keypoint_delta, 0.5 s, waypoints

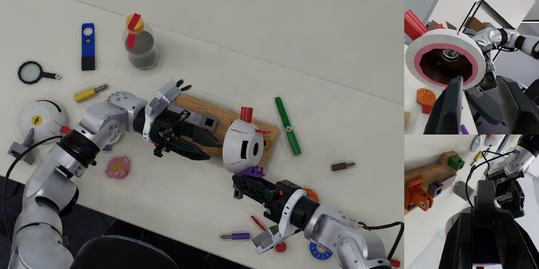R 65 811 140, -78 36 52, -54 -81 -24, 16. L 10 787 184, 85 -25 -46, -52 -54 -67, 30. Camera 941, 0 97 26, 100 0 0

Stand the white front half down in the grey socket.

R500500500491486496508512504 L530497481495491500501494506
